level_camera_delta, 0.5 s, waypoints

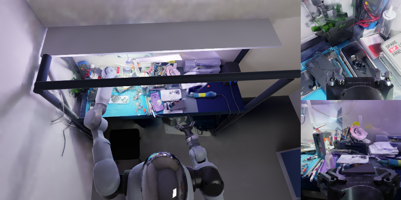R 228 1181 418, -21 28 94, 98 3 21, 102. L -409 1239 718, -43 87 24, 48 0 88, 74. Camera 1302, 0 91 42, 100 0 0

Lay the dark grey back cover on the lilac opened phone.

L513506452501434475504
